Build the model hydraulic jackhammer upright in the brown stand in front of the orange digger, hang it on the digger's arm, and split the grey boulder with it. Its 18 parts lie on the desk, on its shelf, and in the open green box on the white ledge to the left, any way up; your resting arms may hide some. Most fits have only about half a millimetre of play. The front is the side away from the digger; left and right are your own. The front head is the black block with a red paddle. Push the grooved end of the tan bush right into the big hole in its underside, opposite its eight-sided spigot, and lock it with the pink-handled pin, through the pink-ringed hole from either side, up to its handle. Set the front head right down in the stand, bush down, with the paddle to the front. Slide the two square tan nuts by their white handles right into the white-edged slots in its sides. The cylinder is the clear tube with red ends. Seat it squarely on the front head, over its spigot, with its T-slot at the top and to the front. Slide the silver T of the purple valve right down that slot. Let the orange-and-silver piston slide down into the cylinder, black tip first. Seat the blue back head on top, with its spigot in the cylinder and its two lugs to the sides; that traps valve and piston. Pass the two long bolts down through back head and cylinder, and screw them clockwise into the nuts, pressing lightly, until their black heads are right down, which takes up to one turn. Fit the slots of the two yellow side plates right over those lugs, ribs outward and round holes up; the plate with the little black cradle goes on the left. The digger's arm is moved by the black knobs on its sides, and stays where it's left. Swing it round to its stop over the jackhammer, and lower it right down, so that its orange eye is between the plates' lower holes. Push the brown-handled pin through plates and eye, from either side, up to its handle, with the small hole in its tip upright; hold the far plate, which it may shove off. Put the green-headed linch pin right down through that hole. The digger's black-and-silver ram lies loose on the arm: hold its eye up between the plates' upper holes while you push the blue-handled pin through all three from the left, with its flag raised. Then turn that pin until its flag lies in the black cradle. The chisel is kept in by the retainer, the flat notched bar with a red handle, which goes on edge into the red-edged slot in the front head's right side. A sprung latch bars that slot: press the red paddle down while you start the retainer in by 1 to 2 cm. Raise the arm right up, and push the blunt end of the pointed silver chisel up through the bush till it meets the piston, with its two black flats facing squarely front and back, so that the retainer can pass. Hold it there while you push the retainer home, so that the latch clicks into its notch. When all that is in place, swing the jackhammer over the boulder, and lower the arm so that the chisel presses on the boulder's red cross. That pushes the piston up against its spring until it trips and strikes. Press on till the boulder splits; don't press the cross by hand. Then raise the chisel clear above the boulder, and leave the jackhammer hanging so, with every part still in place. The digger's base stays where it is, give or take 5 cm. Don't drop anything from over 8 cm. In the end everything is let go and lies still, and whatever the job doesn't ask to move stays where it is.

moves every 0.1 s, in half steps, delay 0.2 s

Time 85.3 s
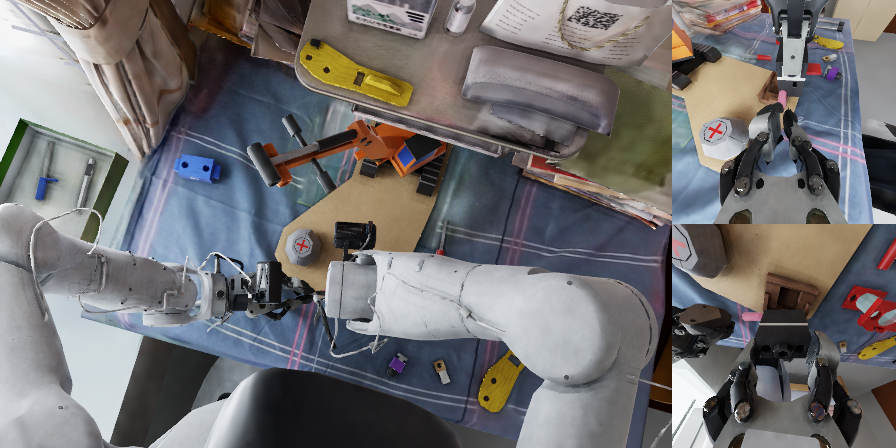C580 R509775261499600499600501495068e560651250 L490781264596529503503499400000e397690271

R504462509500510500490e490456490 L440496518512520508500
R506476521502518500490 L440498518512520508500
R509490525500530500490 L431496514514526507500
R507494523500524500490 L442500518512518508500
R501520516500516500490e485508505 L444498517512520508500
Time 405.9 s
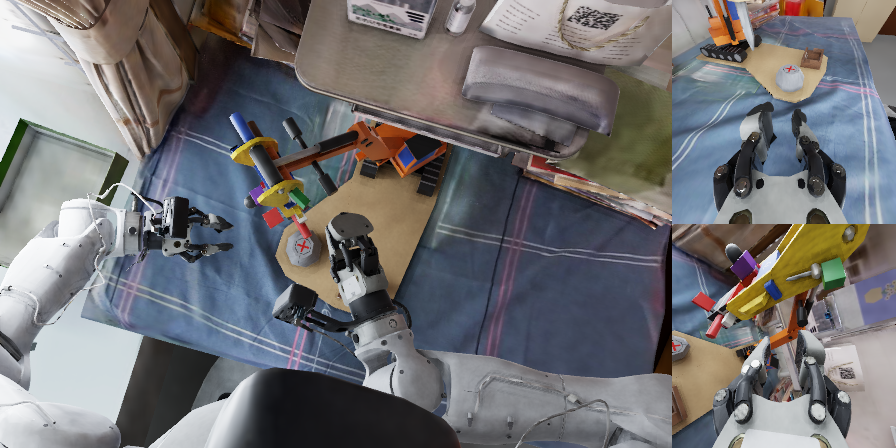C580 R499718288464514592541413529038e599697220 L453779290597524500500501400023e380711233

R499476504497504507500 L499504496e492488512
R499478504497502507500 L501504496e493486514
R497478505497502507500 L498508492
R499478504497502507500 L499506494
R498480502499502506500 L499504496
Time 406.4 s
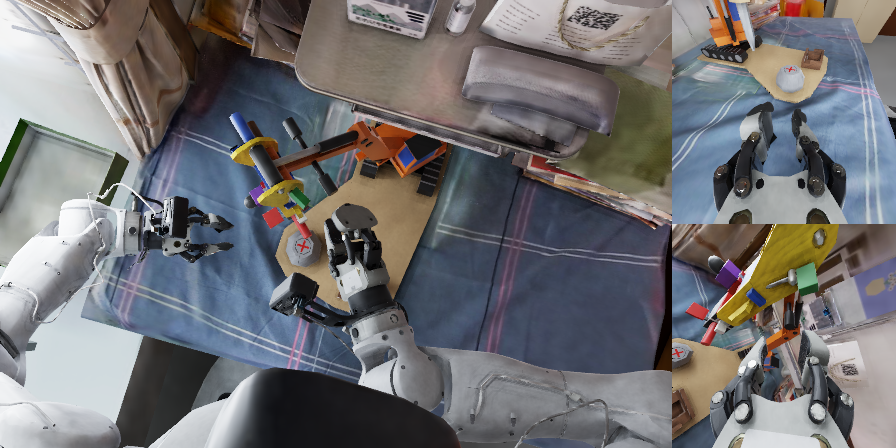C580 R500713290467516593547417531044e598697221 L454779290597524501500501400023e380710234

R498488502 L499502496
R496494501e500492508 L499504496
R496494501e499492506 L499504496
R498496498 L497504496e497494507
R498498498 L499504496
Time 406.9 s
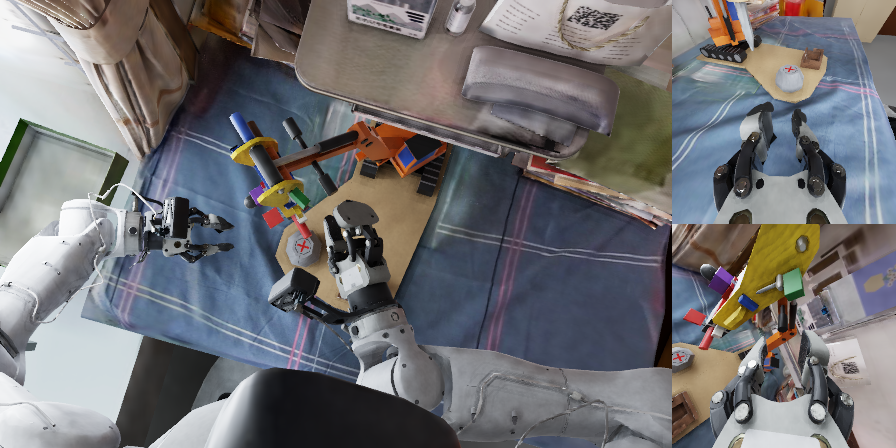C580 R500711291468515593550419531044e598696222 L454779290597524500500501400023e379709234

L497504496
L499504496
L499504496
L499504496
L499504496
L499504496
L499504496
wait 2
R493504516
R489506529500498498500
R491506535
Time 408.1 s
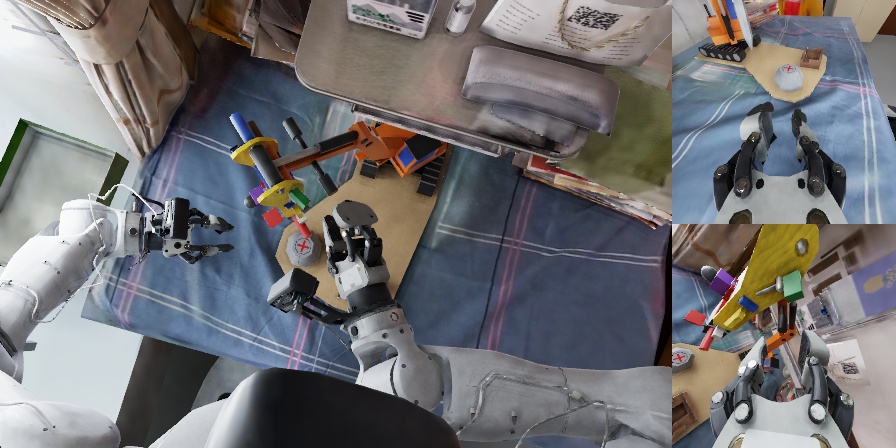C580 R499710291467515593550419531044e598696223 L454779289597524500500500400023e379709235

R497500523
R497502517502500498500
R495502517
R495504517
R495502517
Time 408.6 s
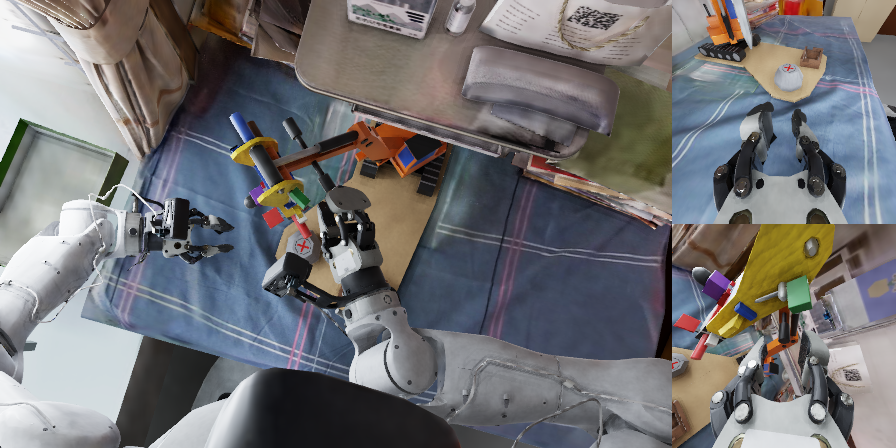C580 R497712296467516593548418531044e596695225 L454780289597524500500500400023e379709235

R497502517
R497502517
R497502515502500500500
R498500509
hold
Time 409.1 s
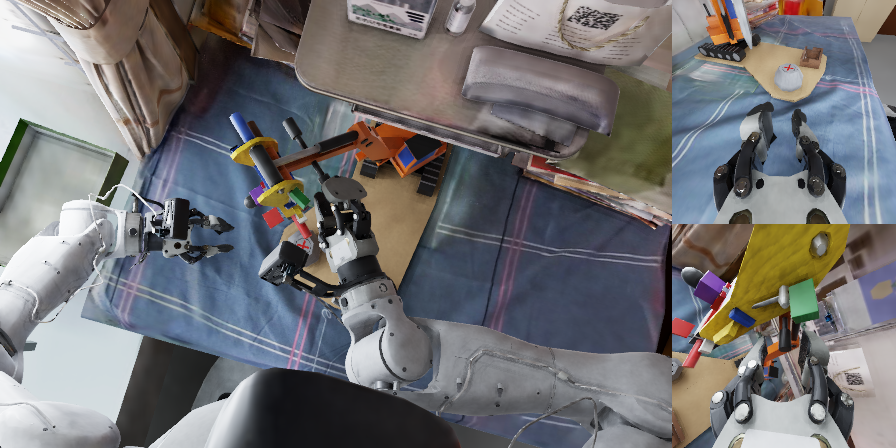C580 R496713300467516593548418531044e594696227 L454780289597524500500500400023e379709235

hold
hold
R502500502500500500460
R502500502500500500460
R502500502500500500469
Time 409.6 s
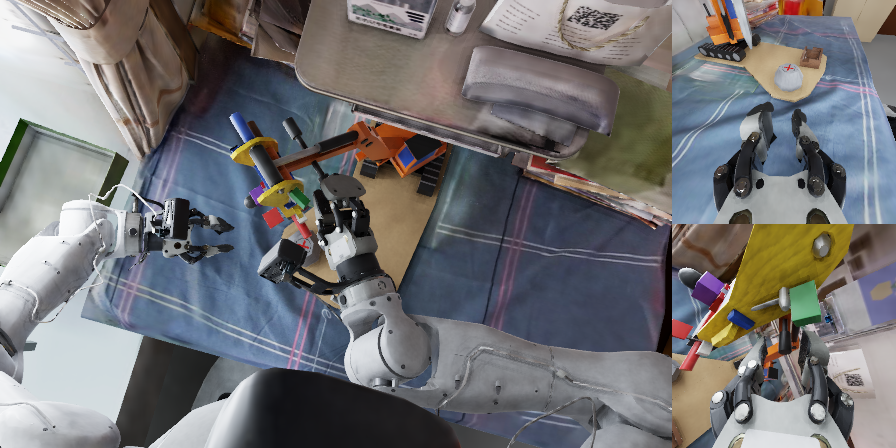C580 R495713300466515593547418531038e594696227 L454780289597524500500500400023e379709235

R502502500500500500483
R502502500500500500483
R502502502500500500483
R502502502
R502502500
hold
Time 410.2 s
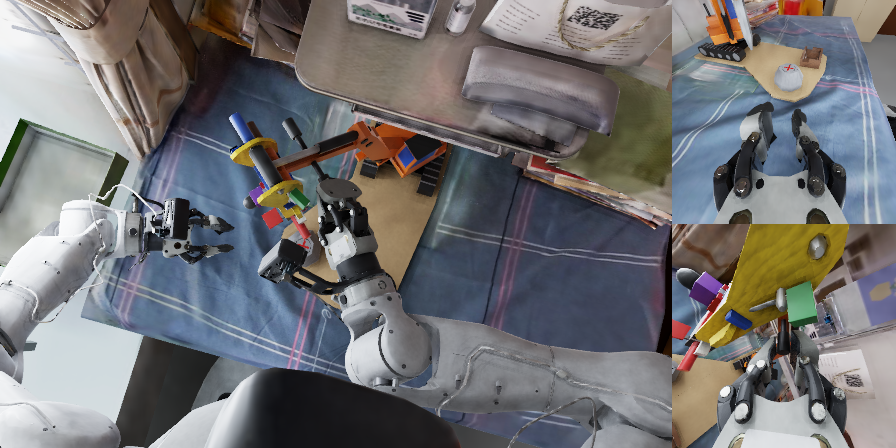C580 R496712300466515593547417530019e595695226 L454780289597524500500500400023e379709235

hold
R517504484502488498490
R531506469501478496490
R531506471501482496490
R523512475505486493490
R520516476508486488490
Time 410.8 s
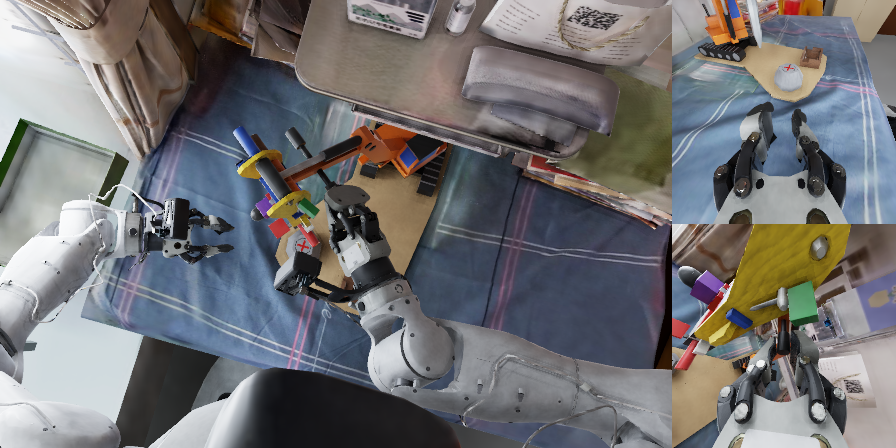C580 R499713297457514589543416533019e601693221 L454780289597524500500500400023e379709235

R518518478508488488490
R515514483504492491490
R508516488504496491490
R502518491508498490490
R500520492508498490490
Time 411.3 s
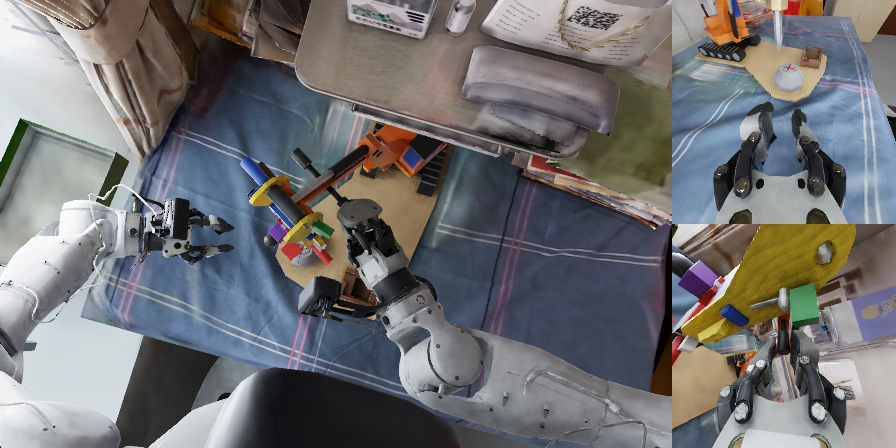C580 R502715292449512585533411531019e607690213 L454780289597524500500500400023e379709235

R500520492508498490490
R500520492506498491490
R501514496503500493490
R502510498
R502508498
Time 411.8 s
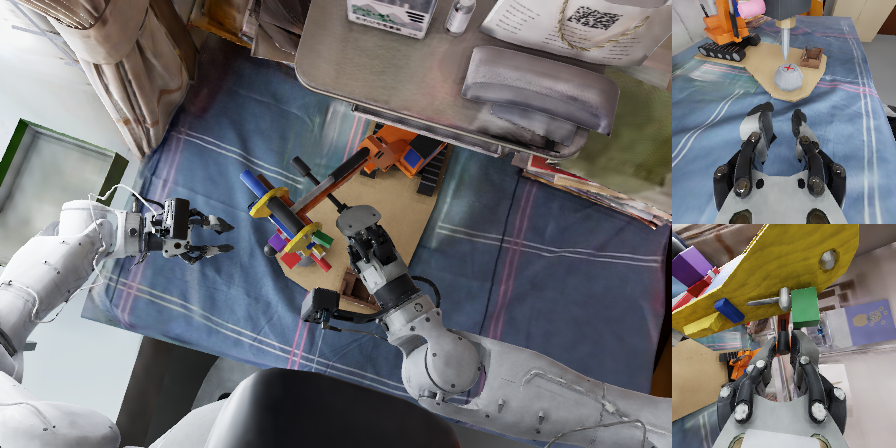C580 R502718291448509585525406524019e607690213 L454780289597524500500500400023e379709235

R502508498
R502508500
R502506500
R502506500
R502506500
R502506500
R502506500
R502506500
R500506500
R500506500
R502504500
R502504500
R500504500
R501512496505500495490
R501518494510498490490
R499520494510498488490
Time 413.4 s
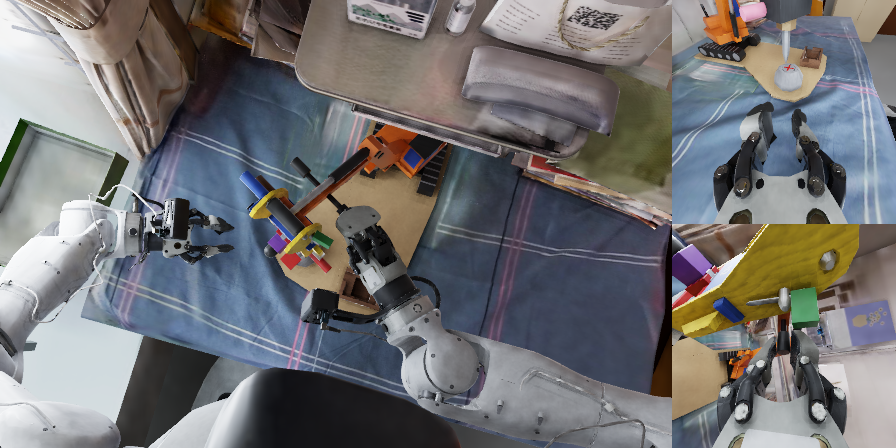C580 R502718290449509585523406524019e607690213 L454780289597524500500500400023e379709235

R499520496510500490490
R499520496510500490490
R500520498510500490490
R500522498510500488490
R500526498508500488490
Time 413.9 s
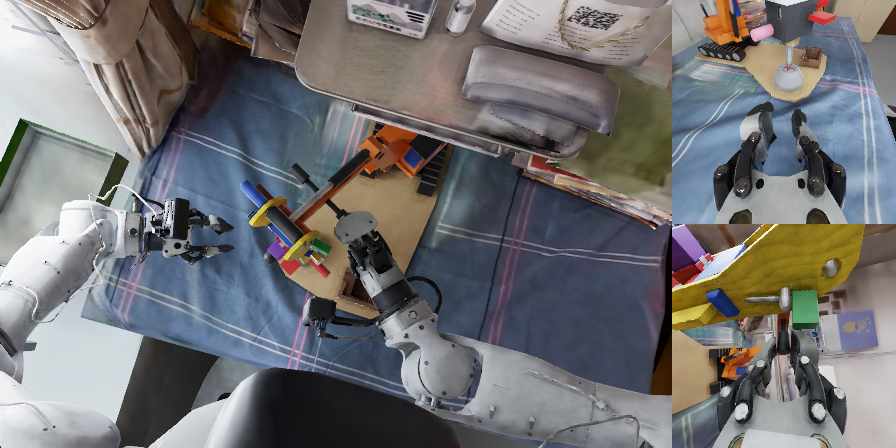C580 R502722289448504586514402514019e606692214 L454780289597524500500500400023e379709235

R500528498508500488490
R499532496506500489490
R500528498502502491490
R502526498497502495490
R501526496495500495490
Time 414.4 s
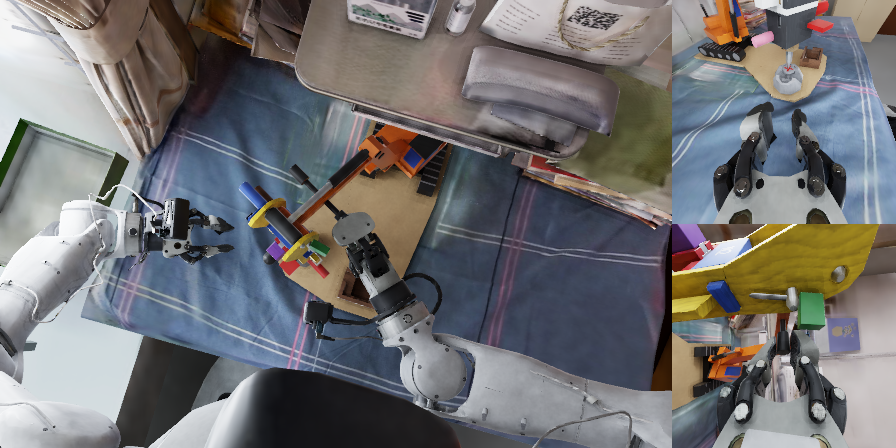C580 R502723289449499586507400504019e604694215 L454780289597524500500500400023e379709235

R501524496495500495490
R501524496495500495490
R501524496495500497490
R501524496495500497490
R501524496495500497490
R501524496495500497490
R501524496495500497490
R501524496495500497490
R501524496495500497490
R501524496495500497490
R504512497485500505490
R506498499475500515490
R507486503471500520490
R509474506476500521490
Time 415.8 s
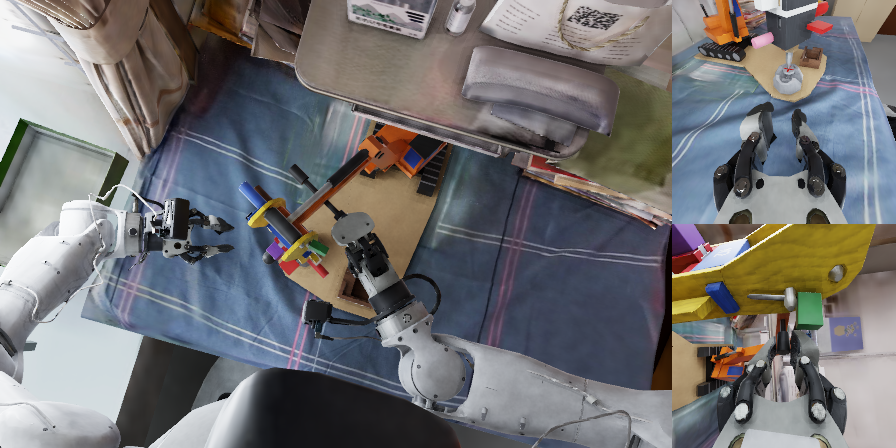C580 R501723289449502586510401509019e604693214 L454780289597524500500500400023e379709235

R510462510480500524490
R513452514481502526490
R514446520483502526490
R515438524485502526490
R518434529487502525490
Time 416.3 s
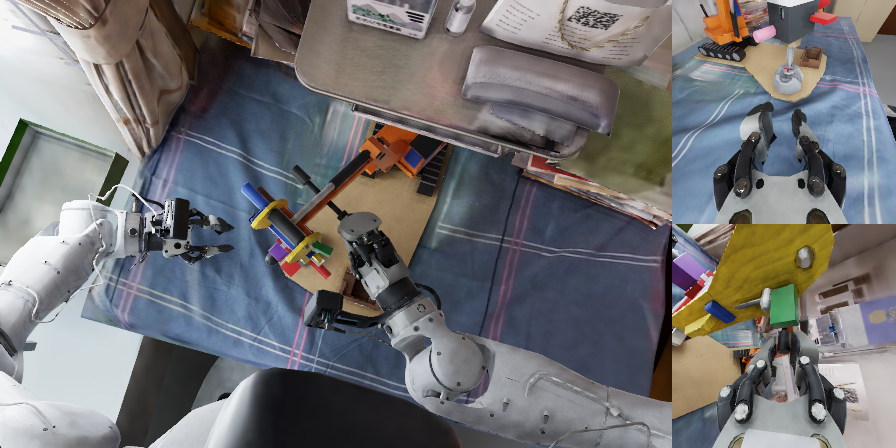C580 R503721289447516583529411536018e608689211 L454780289597524500500500400023e379709235

R520432531487504525490
R518444527499504515490
R515456524509504506490
R513464522511504502490
R512464520511504502490
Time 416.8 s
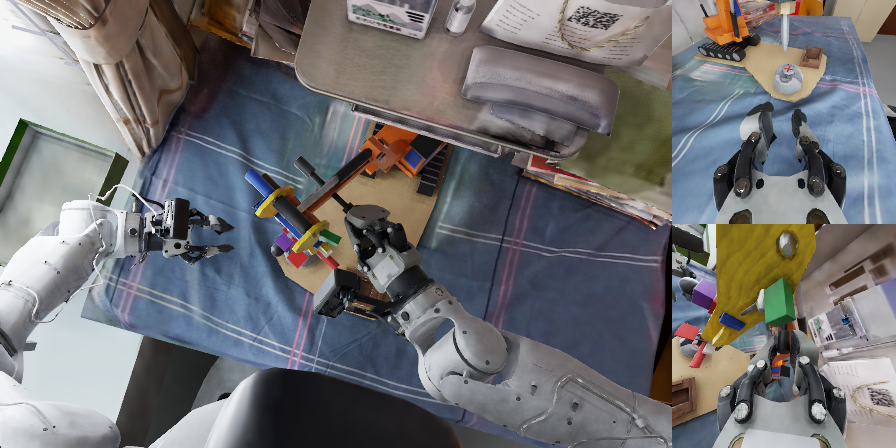C580 R505716290443522579542425551018e611686208 L454780289597524500500500400023e379709235

R510464520511504502490
R510464520511506502490
R510464520511506502490
R510464520513504502490
R510466520513504502490
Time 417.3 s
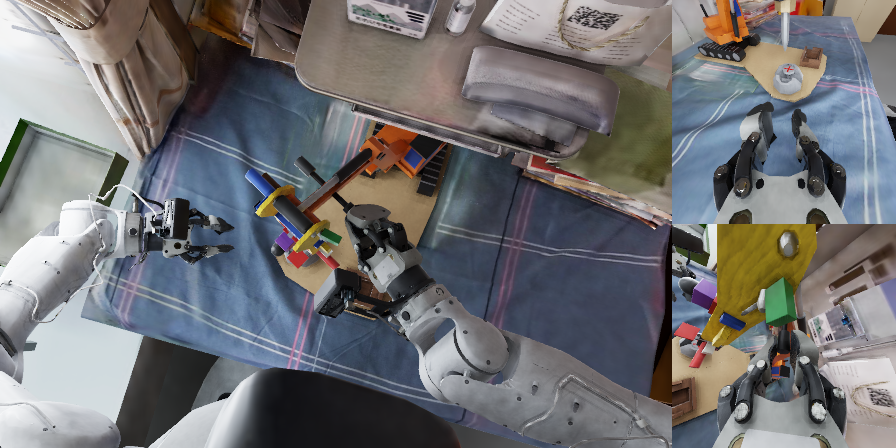C580 R505715290443522579542425551018e611685208 L454780289597524500500500400023e379709235

R510466520513504502490
R510466520511504502490
R510466520511504502490
R510466520511504502490
R500500500500500500490
hold
R500496502
R501496504
R503490505506502499490
R504486509508502498490
R504480511510502498490
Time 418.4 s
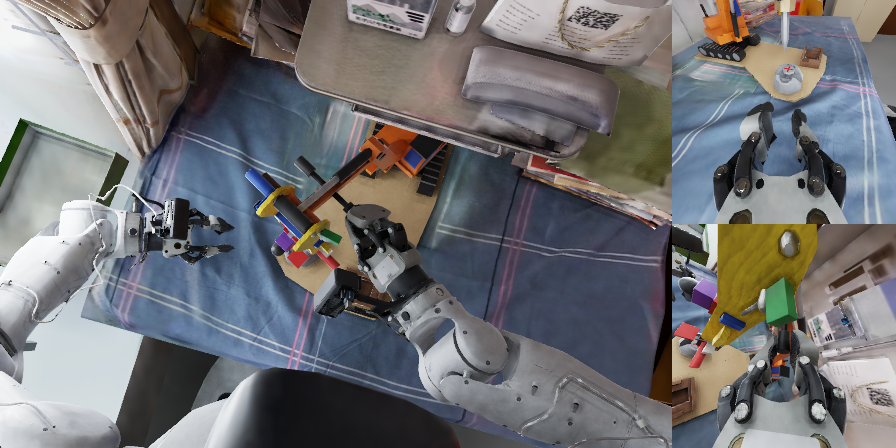C580 R505715290444522580542425551018e611686208 L454780289597524500500500400023e379709235

R507476515514504497490
R507472517516504499490
R508468519516504499490
R508468519512504500490
R508468519511504502490
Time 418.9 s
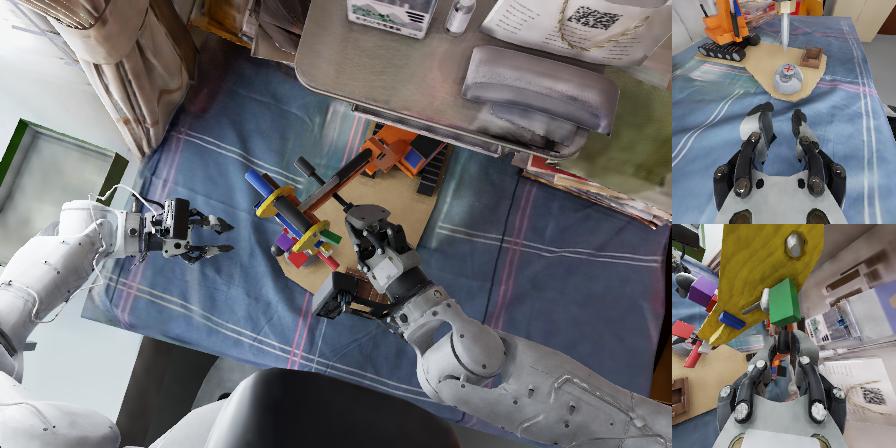C580 R505715290444520581540422547018e610686208 L454780289597524500500500400023e379709235

R508468519511504502490
R508468519511504502490
R508468519511504502490
R508468519511502502490
R508468519511502502490
R510470518511504502490
R510470518511504502490
R508468519511504502490
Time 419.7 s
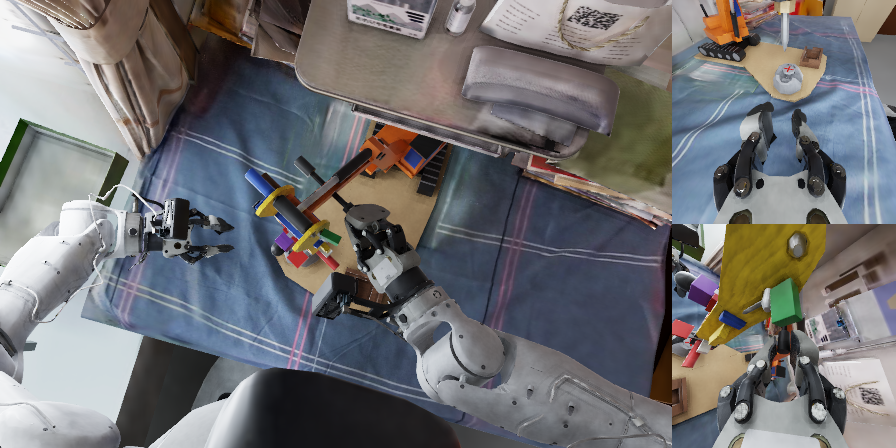C580 R505715291444520581540421547018e610686208 L454780289597525500500500400023e379709235

R508468519511504502490
R510468518511504502490
R510468518511504502490
R506480511506502501490
R503490505502502502490
R504488507504502501514
R504488507504502501505
R504488507
R501488504
R501488504
R499488504
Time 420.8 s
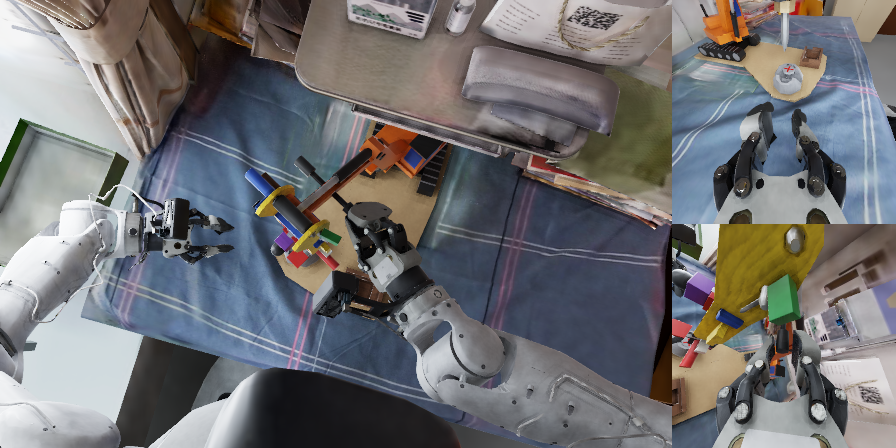C580 R505715291445520581540421546023e610686209 L454780289597525500500500400023e379709235

R499488504
R501490504504500501518
R501490504504500501518
R498492502502500500512
R498492502
R498490502
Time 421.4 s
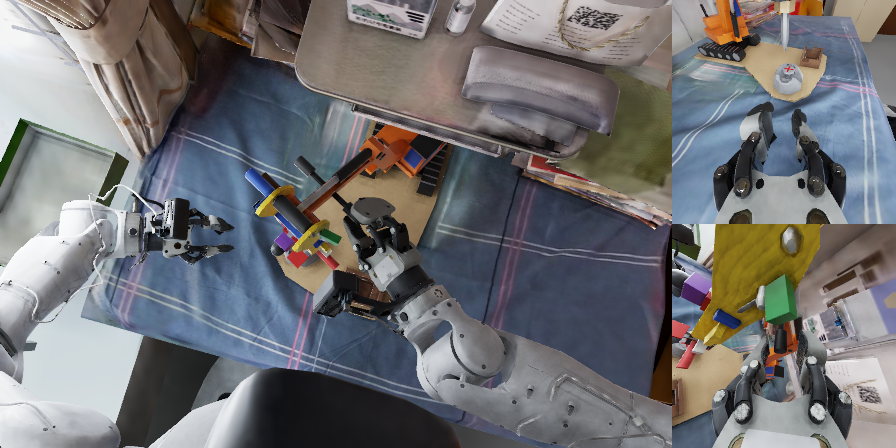C580 R505715291445519581540421546039e610686208 L454780289597525500500500400023e379709235

R496490501
R496490501
R496490501
R496490501
R496492501
R496492501
R498494500
R516488476
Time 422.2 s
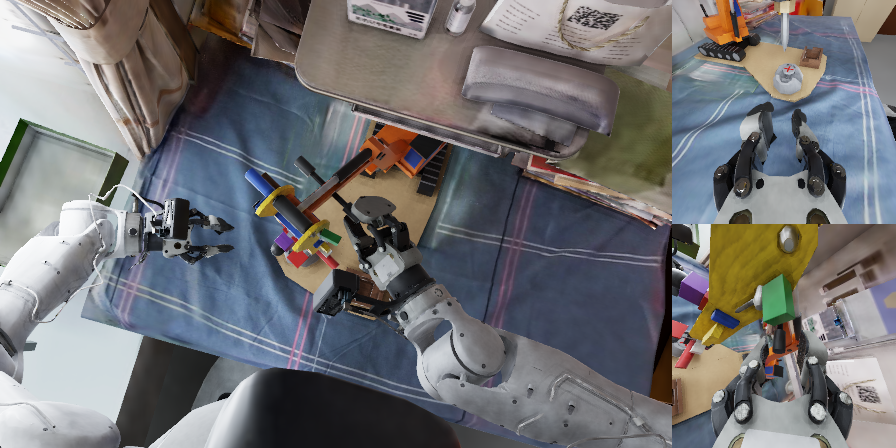C580 R505715292446519582540421546040e611686208 L454780289597525500500500400023e379709235

R532484457
R527488464
R528492478
R531492483
R534494487
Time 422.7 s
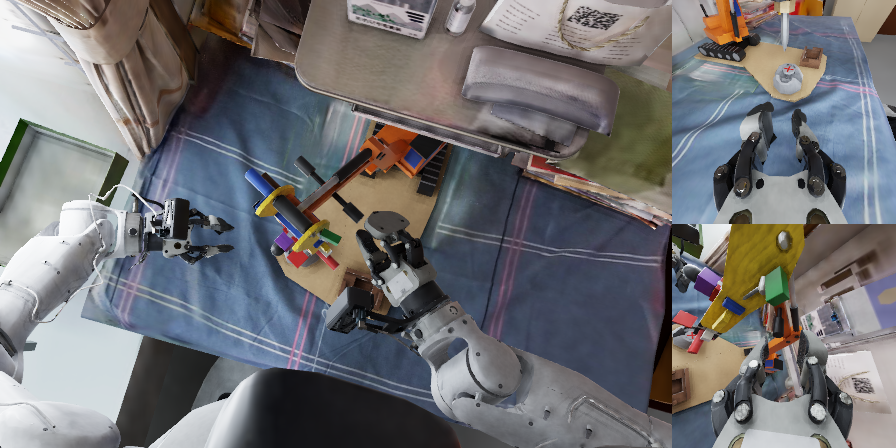C580 R510713286445519582540421545040e614683200 L454780289597525500500500400023e379709235

R527494491
R521496492
R517496493
R515496493
R513496495
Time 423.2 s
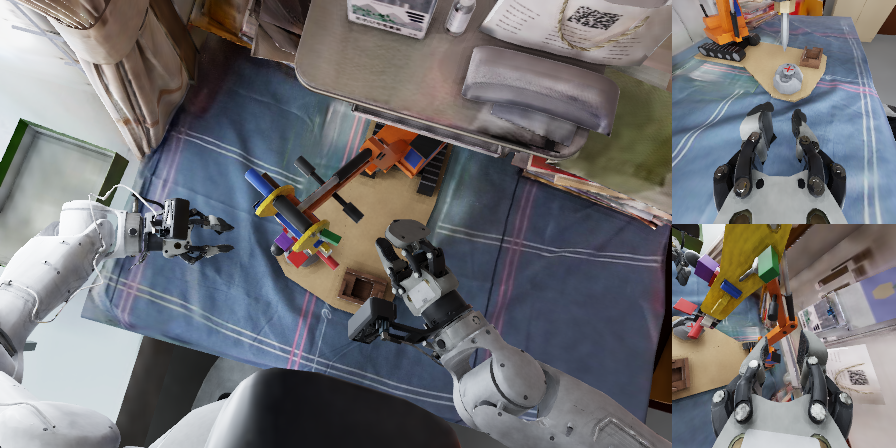C580 R517712283445519582540420545040e616680191 L454780289597525500500500400023e379709235

R513496495
R513496493
R507496496
hold
hold
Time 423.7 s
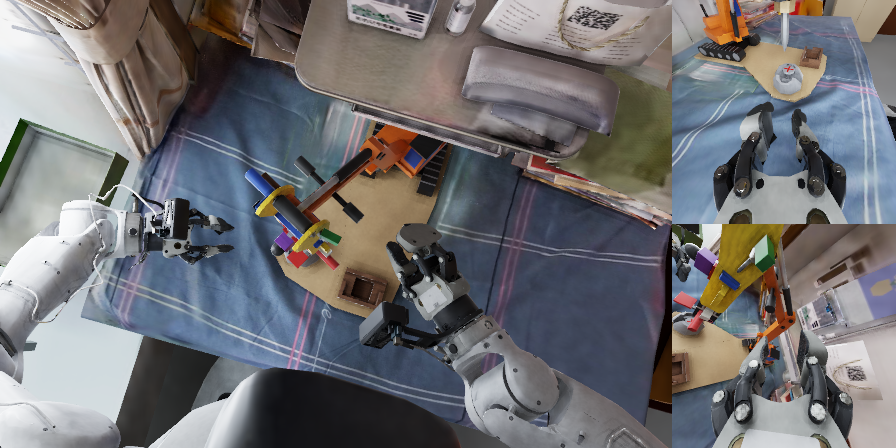C580 R520711282445519582540420545040e617679187 L454780289597525500500500400023e379709235

hold
hold
hold
hold
hold
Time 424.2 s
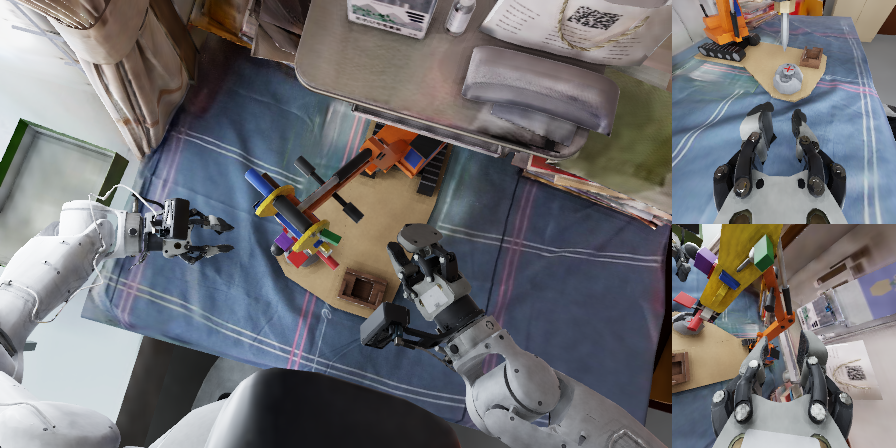C580 R520711282445519582540420545040e617678186 L454780289597525500500500400023e379709235

hold
hold
hold
hold
hold
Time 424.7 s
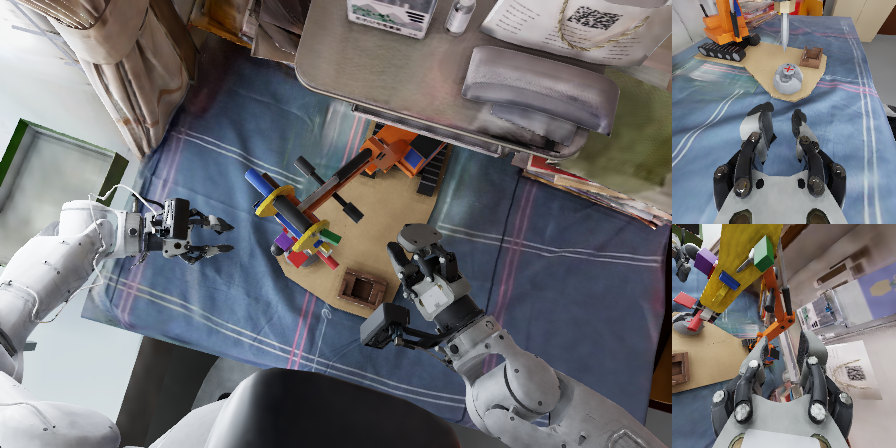C580 R520711282445519582540420545040e617678186 L454780289597525500500500400023e379709235

hold
